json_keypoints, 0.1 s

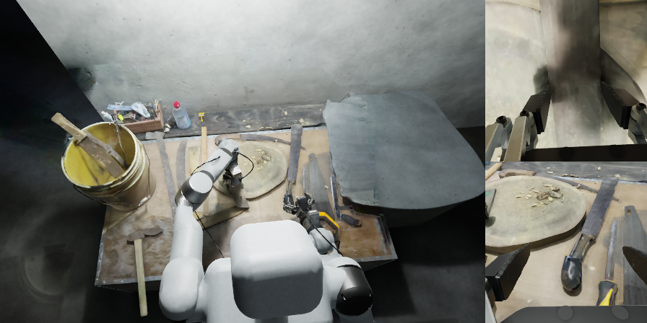R 432 -217 157, 83 10 -55, 14 -99 3, 100. L 560 62 43, -12 -3 -99, -29 96 0, 56. Camera -45 55 1454, 46 -3 -88, -9 -100 -1
{"right": {"points": [332.8, -229.3, 223.0, 424.3, -157.7, 155.6, 440.7, -276.9, 158.9]}, "left": {"points": [574.4, 65.6, 161.7, 549.3, 98.0, 42.8, 571.6, 25.7, 42.4]}}

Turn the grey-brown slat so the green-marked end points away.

{"left": {"points": [574.9, 65.1, 162.4, 552.0, 91.0, 43.4, 570.2, 31.8, 43.1]}}
